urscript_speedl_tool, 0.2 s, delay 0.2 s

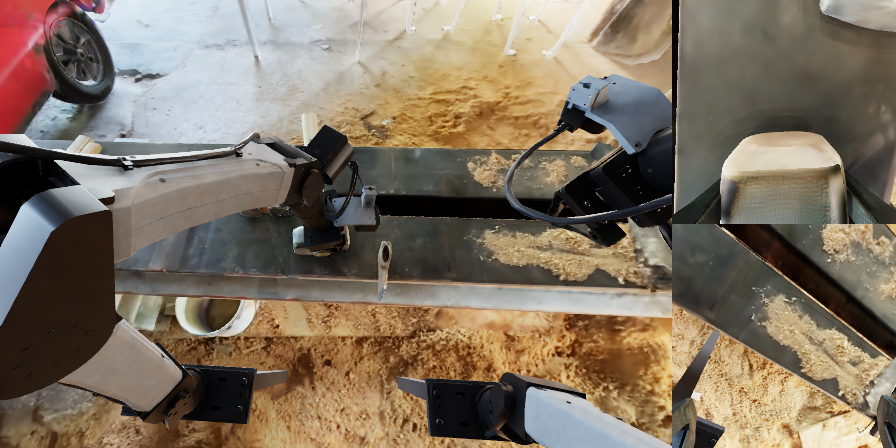R 288 283 179, 6 96 29, 82 -21 53, 98. L -14 517 232, 28 96 1, 8 -1 -100, 49. Camera 549, -2 89 45, 100 2 0

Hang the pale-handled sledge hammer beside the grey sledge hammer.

speedl(in_tool([0.000, 0.000, 0.000, 0.00, 0.00, 0.00]), a=5) # right
rq_move(0) # right
speedl(in_tool([-0.020, 0.012, -0.022, -0.13, -0.16, -0.06]), a=5) # left
rq_move(240) # left
